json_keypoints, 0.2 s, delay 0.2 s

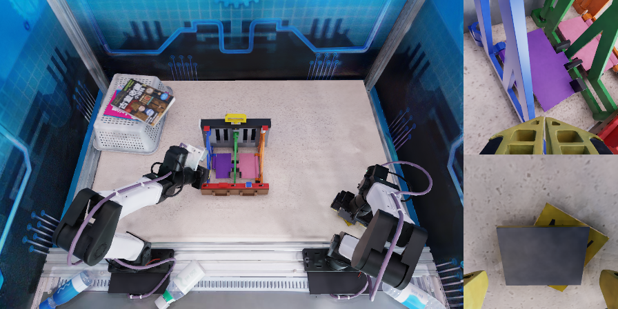R 142 -377 25, 3 -2 -100, -56 -83 0, 81. L 283 108 78, 47 -56 -68, -51 -80 31, 0. Camera -151 12 970, 49 1 -87, 0 -100 -1
{"right": {"points": [138.3, -374.3, 145.4, 170.3, -334.8, 25.4, 113.2, -418.5, 25.4]}, "left": {"points": [226.5, 175.4, 159.8, 278.4, 100.2, 81.4, 288.5, 116.2, 75.3]}}

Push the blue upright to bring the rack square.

{"right": {"points": [134.8, -372.1, 135.2, 164.4, -330.2, 15.2, 107.3, -415.0, 15.1]}, "left": {"points": [227.2, 174.4, 153.7, 278.7, 100.6, 73.7, 288.6, 116.9, 67.6]}}
